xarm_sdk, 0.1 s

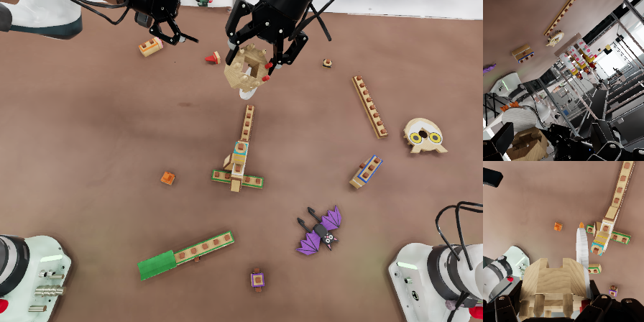R 361 -19 381, -41 42 -81, -3 -89 -45, 77. L 510 78 359, -25 -95 -20, 71 -32 62, 90. Camera 5 1 790, 37 -2 -93, 2 -100 3
right.set_servo_cartesian([360.6, -19.0, 380.7, -150.7, 22.1, 10.2])
right.set_gripper_position(721)
left.set_servo_cartesian([510.2, 78.3, 359.4, 107.9, 49.3, -1.3])
left.set_gripper_position(844)

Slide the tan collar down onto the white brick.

right.set_servo_cartesian([304.3, -22.5, 368.3, -165.1, 37.4, 1.3])
right.set_gripper_position(349)
left.set_servo_cartesian([501.1, 83.7, 361.8, 109.9, 48.9, -0.8])
left.set_gripper_position(850)
